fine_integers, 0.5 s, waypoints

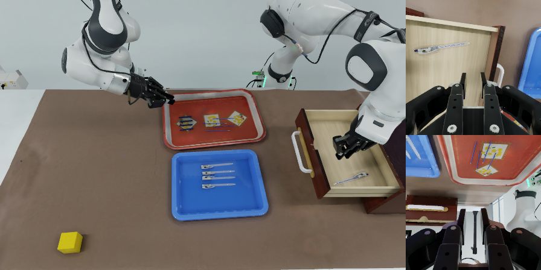R 419 -125 224, -12 80 -59, -99 -16 -2, 20. L 667 399 245, 1 -1 -100, 12 -99 2, 24. Camera 1049 -38 875, -59 3 -81, 2 100 2
41875,-12508,22437,-18076,15260,9068,1966,66666,39901,24513,31207,1897,161,2359

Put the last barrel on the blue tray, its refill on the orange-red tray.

42691,-10751,24609,-18533,15122,9318,1949,67491,45695,23904,30408,8075,37,2401
